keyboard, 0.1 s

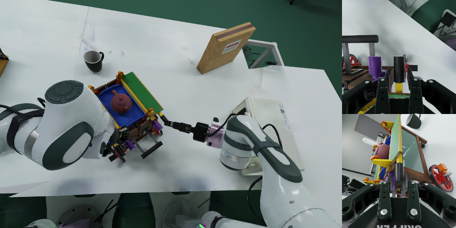R 114 656 276, -91 28 32, 38 87 31, 32. L -72 651 159, 23 97 -8, -76 13 -63, 32. Camera 868, 17 89 43, 98 -19 0

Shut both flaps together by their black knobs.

R> f1 w2 L> x1
